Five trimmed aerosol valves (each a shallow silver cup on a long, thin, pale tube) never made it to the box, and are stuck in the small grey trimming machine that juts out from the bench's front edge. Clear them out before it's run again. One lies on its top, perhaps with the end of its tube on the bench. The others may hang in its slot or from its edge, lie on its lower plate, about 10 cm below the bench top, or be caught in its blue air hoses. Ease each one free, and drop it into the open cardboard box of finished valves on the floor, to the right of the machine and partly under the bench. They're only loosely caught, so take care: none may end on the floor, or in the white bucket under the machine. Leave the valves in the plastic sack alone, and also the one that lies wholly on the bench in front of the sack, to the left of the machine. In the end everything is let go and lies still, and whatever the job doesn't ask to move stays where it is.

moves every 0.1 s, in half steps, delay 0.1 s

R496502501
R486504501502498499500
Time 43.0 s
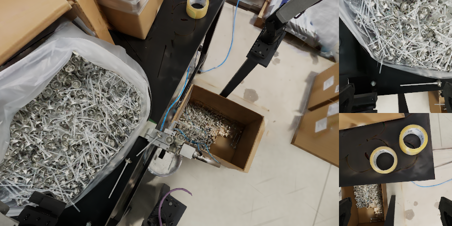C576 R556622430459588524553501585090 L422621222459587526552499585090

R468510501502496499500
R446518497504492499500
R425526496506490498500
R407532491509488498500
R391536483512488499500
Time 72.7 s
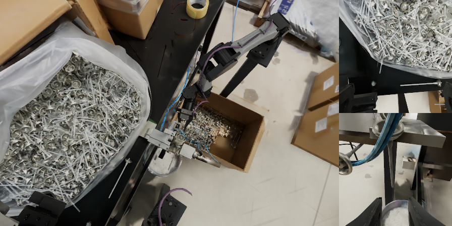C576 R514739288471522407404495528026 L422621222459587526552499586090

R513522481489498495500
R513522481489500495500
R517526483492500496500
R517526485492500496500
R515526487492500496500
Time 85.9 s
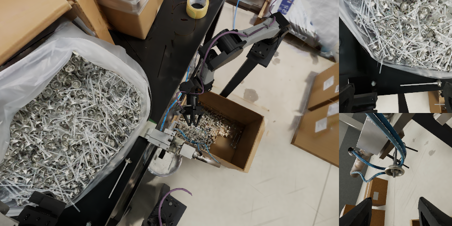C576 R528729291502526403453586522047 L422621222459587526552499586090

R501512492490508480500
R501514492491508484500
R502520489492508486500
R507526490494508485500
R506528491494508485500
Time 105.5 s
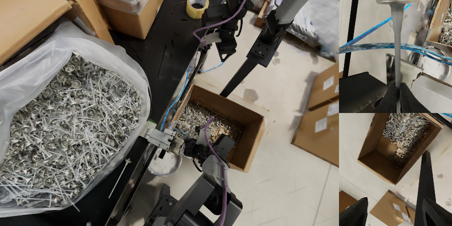C576 R556686361506596473492528596056 L517705272459579546584552486003

L534508547484502492498
L535508544484502492498
L533512545482504493498
L545516561483502490498
L533512545486502491498
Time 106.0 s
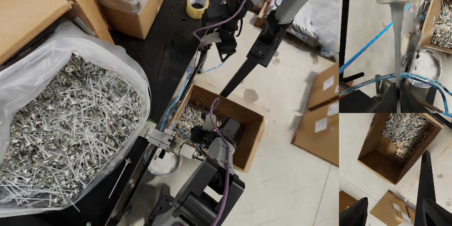C576 R556686361506596473492528596056 L525707285462583541586547483003

L534512542484502492498
L535514544481502491498
L541516556483502490498
L532514544486502491498
L524512529484502492498
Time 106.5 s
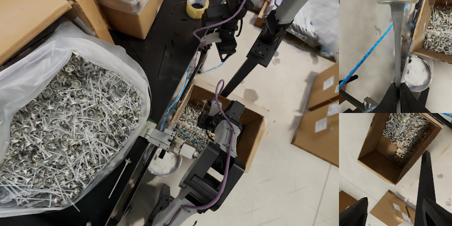C576 R556686361506596473492528596056 L533709298467587537589542481003

L521512522485502493498
L522510523485502493498
L519510519488502494498
L513508515488502494498
L511508512489502495498
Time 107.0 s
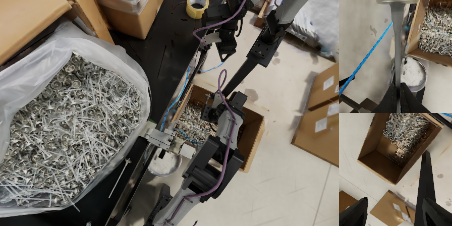C576 R556686361506596473492528596056 L537710304469589533590539479003

L511508512491502494498
L511506512491502494498
L511506512491502494498
L511506512492500493498
L508506507494500495498
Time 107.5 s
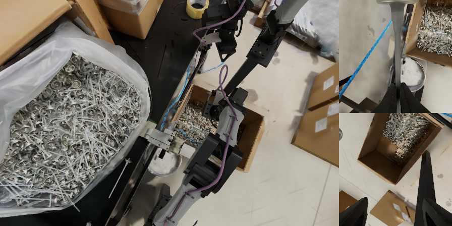C576 R556686361506596473492528596056 L539711307470590532590538478003

L504506499494500495498
L503504498495500496498
L503504500495500496498
L503504500495500496498
L504504502496502495498
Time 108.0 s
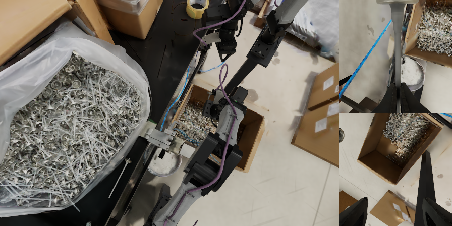C576 R556686361506596473492528596056 L539711308470590531590538477003

L504502502
hold
hold
hold
hold
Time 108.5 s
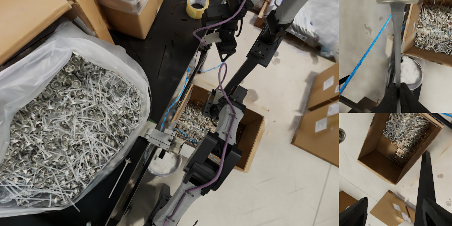C576 R556686361506596473492528596056 L540712308472591529590536476003

hold
hold
L501500502500498500540
L501500502500498500540
L500500500500500500539
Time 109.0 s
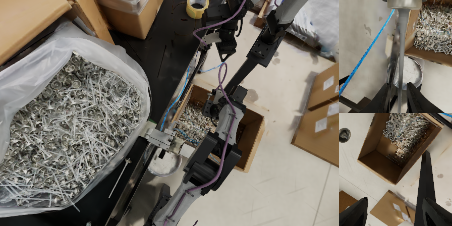C576 R556686361506596473492528596056 L540712308472591529590535476017

L498502497498500501515
L496504495498500501508
L496502495
L496502495
L496502495
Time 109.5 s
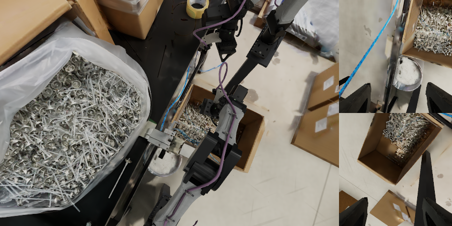C576 R556686361506596473492528596056 L540711308472591530591535476056

L500480493
L502456489500500503500
L505432489
L511410492
L515410504509498498500
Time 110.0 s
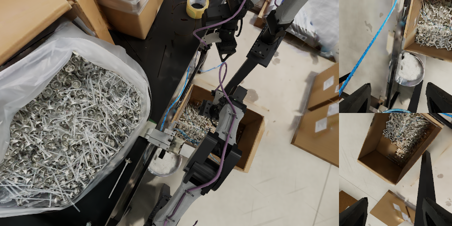C576 R556686361506596473492528596056 L539712306470592526590536475056

L518416514512498496500
L519434516514498495500
L517448510512498496500
L514452509512498496500
L515452511512500496500
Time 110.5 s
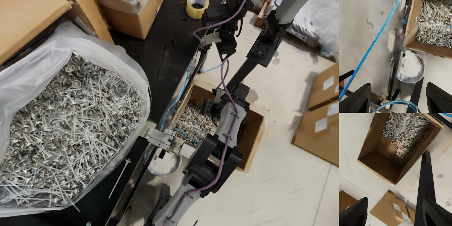C576 R556686361506596473492528596056 L539706305469592525590537475056

L513456511510500497500
L509470508508500497500
L502488506
hold
L498504501
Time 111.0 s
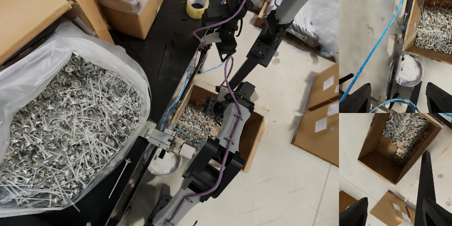C576 R556686361506596473492528596056 L541700307471591529590536477056

L498504501
L498504501
L498504501
L498504501
L500504500
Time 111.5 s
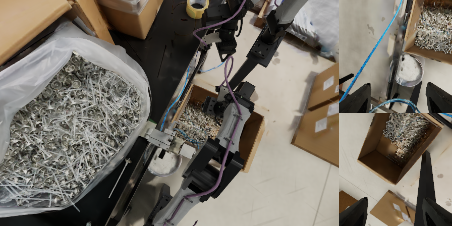C576 R556686361506596473492528596056 L541700307471591529590536477056

L500504500
L501504502
L501504502
L503504500
L502504499
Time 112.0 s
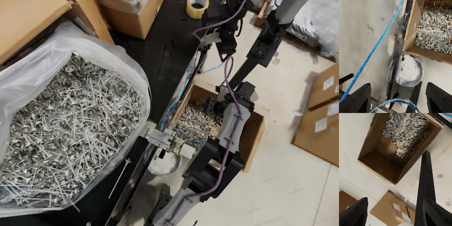C576 R556686361506596473492528596056 L541700307471591529590536477056

hold
hold
hold
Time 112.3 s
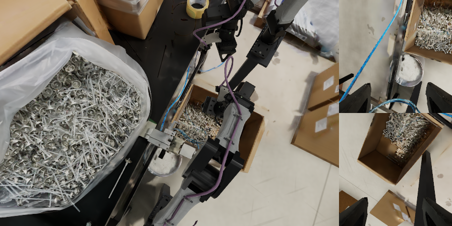C576 R556686361506596473492528596056 L541700307471591529590536477056

L499504498
hold
L499504498
L499504498
done
